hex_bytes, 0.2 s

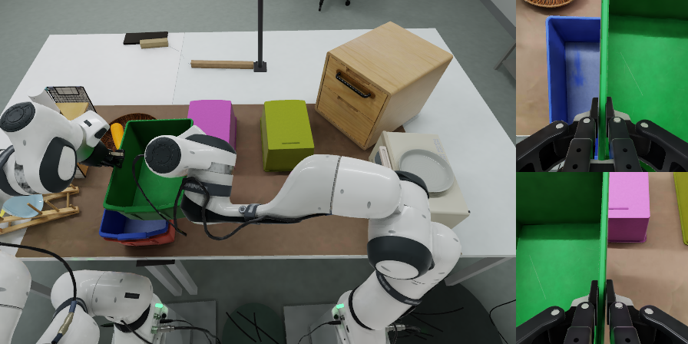R -208 727 540, -11 81 57, 99 9 7, 10. L -420 733 526, 9 93 35, 99 -12 5, 10. Camera 1078, 0 83 56, 100 0 0

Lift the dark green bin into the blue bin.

77065E85D7F17F3803FFF7B164C8337FE7FE807FFB
